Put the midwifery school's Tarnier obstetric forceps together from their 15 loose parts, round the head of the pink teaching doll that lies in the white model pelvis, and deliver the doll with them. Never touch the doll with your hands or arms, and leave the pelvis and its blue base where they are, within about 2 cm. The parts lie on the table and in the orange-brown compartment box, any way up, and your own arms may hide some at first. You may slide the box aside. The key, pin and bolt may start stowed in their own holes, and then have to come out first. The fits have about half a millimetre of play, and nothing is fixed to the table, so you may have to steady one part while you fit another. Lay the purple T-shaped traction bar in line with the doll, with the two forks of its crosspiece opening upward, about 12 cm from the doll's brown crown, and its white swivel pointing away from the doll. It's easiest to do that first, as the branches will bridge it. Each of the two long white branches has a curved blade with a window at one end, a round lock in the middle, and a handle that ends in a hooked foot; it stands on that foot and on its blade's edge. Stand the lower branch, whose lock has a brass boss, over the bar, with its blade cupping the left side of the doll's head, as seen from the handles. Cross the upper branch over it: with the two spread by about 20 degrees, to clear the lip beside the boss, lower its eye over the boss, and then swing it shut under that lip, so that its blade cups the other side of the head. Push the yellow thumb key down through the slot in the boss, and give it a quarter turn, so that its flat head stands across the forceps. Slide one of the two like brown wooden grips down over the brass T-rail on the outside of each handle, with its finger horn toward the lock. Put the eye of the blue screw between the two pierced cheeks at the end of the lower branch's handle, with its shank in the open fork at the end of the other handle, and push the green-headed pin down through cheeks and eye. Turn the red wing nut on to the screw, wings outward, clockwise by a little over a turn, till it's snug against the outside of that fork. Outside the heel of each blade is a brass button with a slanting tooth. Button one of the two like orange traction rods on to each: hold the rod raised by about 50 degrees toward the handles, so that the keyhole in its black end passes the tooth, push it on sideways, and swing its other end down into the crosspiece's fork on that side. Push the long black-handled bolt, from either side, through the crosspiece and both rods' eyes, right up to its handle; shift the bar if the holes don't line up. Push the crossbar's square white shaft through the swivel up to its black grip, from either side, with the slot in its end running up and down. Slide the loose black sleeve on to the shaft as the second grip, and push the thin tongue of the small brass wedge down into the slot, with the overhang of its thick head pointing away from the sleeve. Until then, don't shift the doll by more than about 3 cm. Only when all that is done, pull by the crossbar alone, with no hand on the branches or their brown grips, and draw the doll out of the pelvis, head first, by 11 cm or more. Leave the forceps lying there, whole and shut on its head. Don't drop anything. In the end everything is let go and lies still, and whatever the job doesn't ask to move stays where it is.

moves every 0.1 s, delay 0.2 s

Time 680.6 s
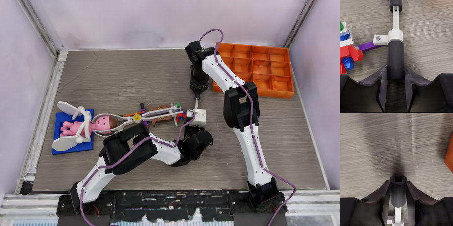C561 R528737411504596528599499488024 L526736372513526596599501486024

R499500494
R499500493
R498500490
R498501490
R498501490
R498501490
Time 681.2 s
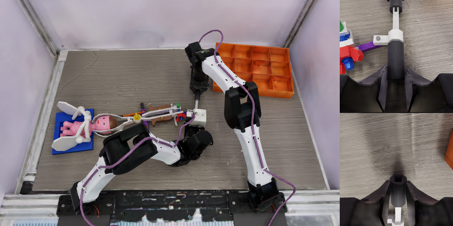C561 R528737410505596529599499488024 L526735372513526596599501486024

R498501489
R498501490
R498501489
R498501489
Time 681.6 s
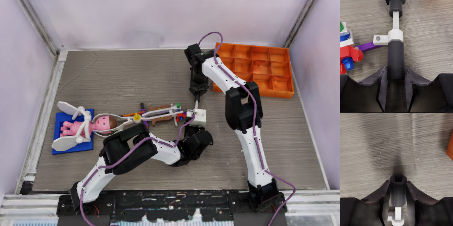C561 R528737407505596529599499488024 L526735372513526596599501486024

R498501490
R498501488
R497502485
R497503484497500500500
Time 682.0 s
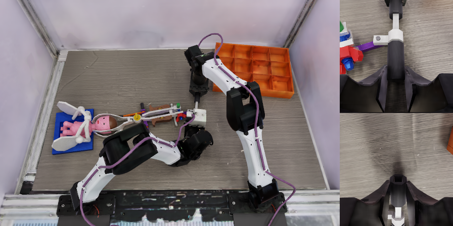C561 R528736407504595531599500487024 L526735372513526596599501486024

R497504481496500500500
R496505479495500500500
R496506478494499500500
R495506476493499500500
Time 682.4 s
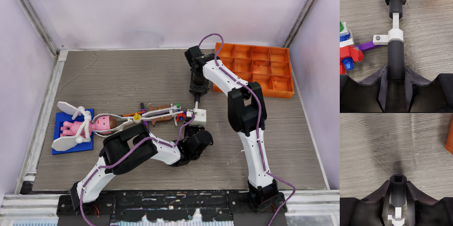C561 R528735406504594535599500486024 L526735372513526596599501486024

R495507473492499500500
R495507472491499501500
R494508469490498501500
R494509467490498501500
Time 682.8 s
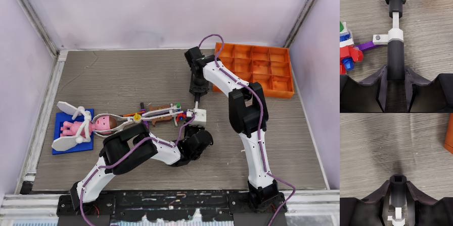C561 R528735406505593537599500486024 L526735372513526596599501486024

R494509466489498500500
R494510464488498500500
R493511462488497500500
R494509467489497501500
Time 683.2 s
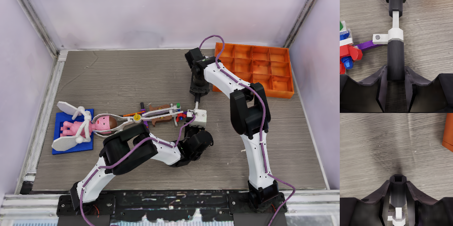C561 R528735404506592538599500485024 L526736372513526596599501486024

R495508471490498501500
R496505480492499501500
R498504486494499502500
R498504487494499502500
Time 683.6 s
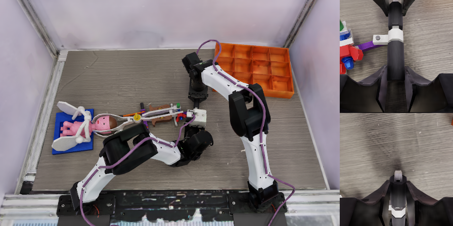C561 R526736399506594533599499487024 L525736372513526596599501486024

R498504487494499502500
R498504488494499502500
R499504488495499501500
R499503490495500501500
R499502492496500501500
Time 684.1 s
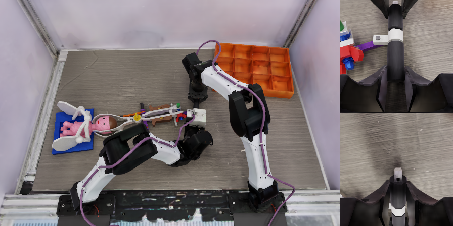C561 R526736398505595532599499487024 L525736372513526596599501486024

R500501495
R500501495
R499501496
R500501496
R500501496
R500501496
R500501496
R500501496
R500501496
R500501496
R500501496
R500500497
R500501496 L500500500
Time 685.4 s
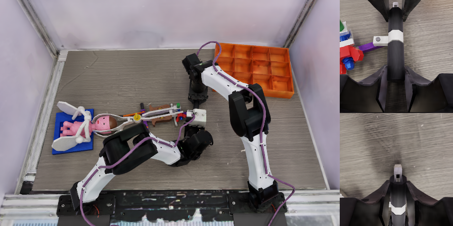C561 R526737397504595530599500486023 L526736372513526596599501486024

R500501496 L500500501
R500501495 L500500502
R500501495 L501499502
R500501495 L501499502
R500501495 L501499502
R500501495 L501499502
R500502495 L501499502
R500502495 L501499502
R500502494 L501499502
R500501495 L501499502
R500501495
R500501496 L500499501
R500502497 L500499500
R500502497 L500499499
R500501498 L500498498
R500501498 L500498498
R500501498 L500499499
R500501498 L500498499
R500501498 L500498499
R501501498 L500498499
R500501498 L500499499
R500501498
R500501498 L500498499
R500501498499499499514 L500498499
R500501498499499499511 L500498499
R501501500500499499508 L500498499
R500499515507500499500 L500499498
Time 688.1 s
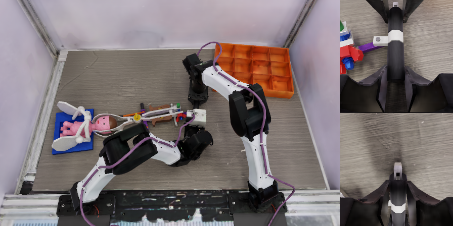C561 R526737392503597523599500487035 L526736372513526596599501486024

R500499520509500499500 L500499499
R500499520509501499500 L500499499
R500499519509500499500 L500499499
R500499516507500499500 L500499499
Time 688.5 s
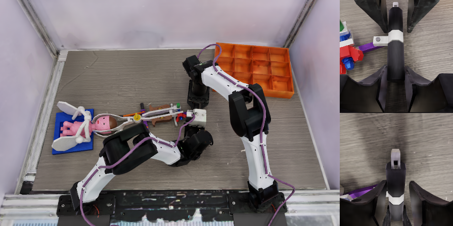C561 R526737392503597522599500487035 L526736372513526596599501486024

R500497511505500499500
R500495505
R501487499
R500479496501501500500
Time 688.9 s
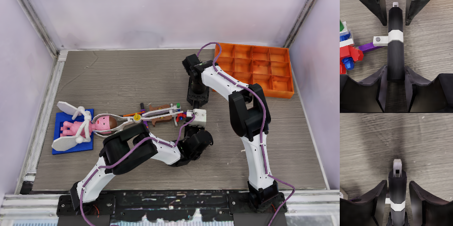C561 R526737395504596528599499487035 L526736372513526596599501486024

R512467491500508501500
R523456486499514501500
R534453482499521502500
R544458479498526502500
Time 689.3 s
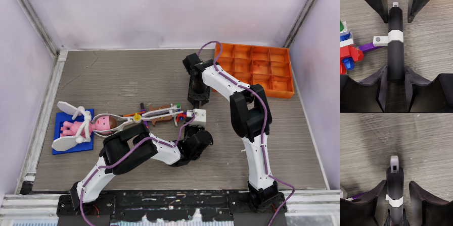C561 R527732394505596528599499484035 L526736372513526596599501486024

R550469476496529501500
R551479472494530500500
R536490475493523500500
R534494473493523500500
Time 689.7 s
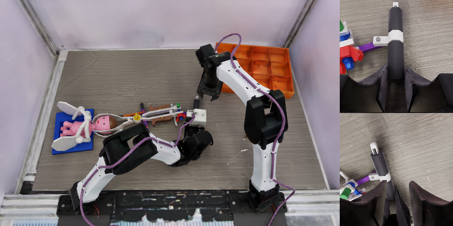C561 R540718390509595530592503461035 L526736372513526596599501486024

R535495471494524500500
R541498467494528500500
R545497466495530500500
R543502466496531500500
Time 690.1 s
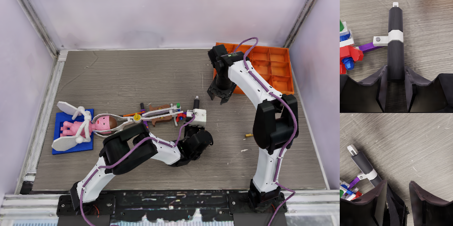C561 R548716385513596525584502445035 L526736372513526596599501486024

R540508465496531500500
R538516463496530500500
R536520465497530500500
R525515476498523500500
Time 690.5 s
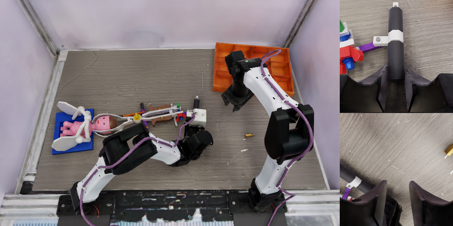C561 R560715376519596519566502424035 L525735372513526596599501486024

R522515480499522500500
R519516482500520500500
R521520477499520500500
R517514482499515500500
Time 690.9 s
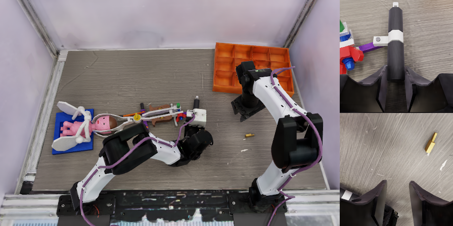C561 R568720368523596513548501412035 L525735372513526596599501486024

R513511486499513500500
R511510488499512500500
R511512485498512499500
R512512484498511499500
